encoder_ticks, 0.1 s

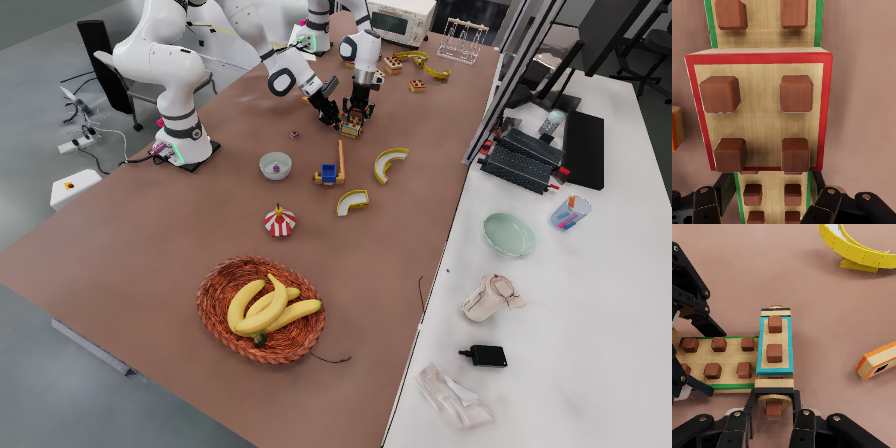R joints 110 53 -46 -133 46 189 32, 425 -105 32, 70 5 -71, 8 -100 1, 30. L joints -58 46 9 -96 -31 151 -120, 473 -27 14, 3 -26 -96, 100 8 1, 64. Camera 851 -1151 851, -20 55 -81, 90 43 7
3305,2656,1519,535,2569,4201,2416,30,1386,2571,2147,959,1693,3770,688,64

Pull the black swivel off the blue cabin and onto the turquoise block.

3296,2657,1514,541,2565,4201,2412,0,1381,2562,2141,943,1691,3771,688,24
